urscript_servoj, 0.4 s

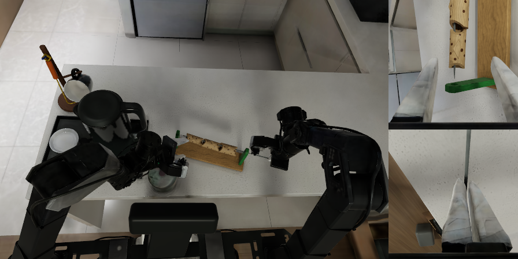R joints -1 110 -60 31 -1 -76, 312 -343 108, 14 -1 -99, 95 -26 14, 3. L joints -47 126 -47 -52 -10 74, 332 -40 131, 48 -74 -47, -56 16 -81, 55. Camera -5 -3 871, 48 -9 -87, -2 -100 9
servoj([-0.0216, 1.9141, -1.0502, 0.5479, -0.0184, -1.3294]) # right
rq_move(248) # right
servoj([-0.8145, 2.2028, -0.8168, -0.9016, -0.1779, 1.2905]) # left
rq_move(111) # left

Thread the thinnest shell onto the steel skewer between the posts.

servoj([0.0114, 1.9232, -1.0625, 0.5484, -0.0177, -1.2939]) # right
rq_move(255) # right
rq_move(108) # left
